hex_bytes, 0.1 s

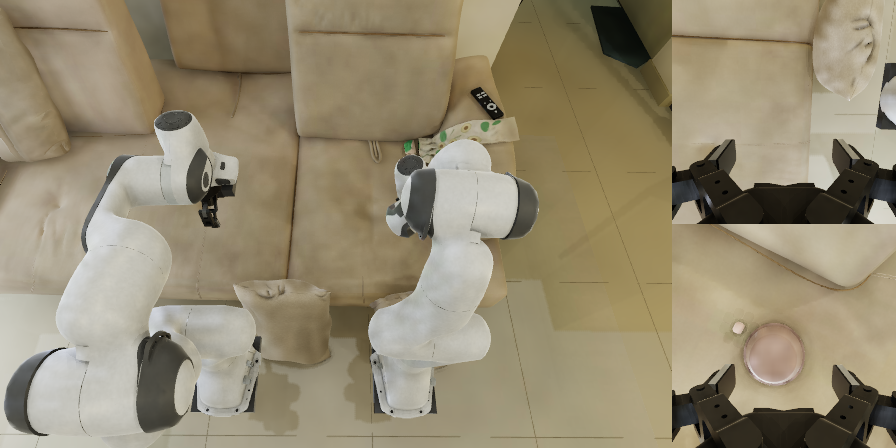R 283 1136 646, 23 97 10, 43 -1 -90, 85. L -295 889 512, 1 100 -3, 2 -3 -100, 85. Camera 1194, 2 88 47, 100 -2 0

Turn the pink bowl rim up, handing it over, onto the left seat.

7F980083A800800800003800800800800800800002
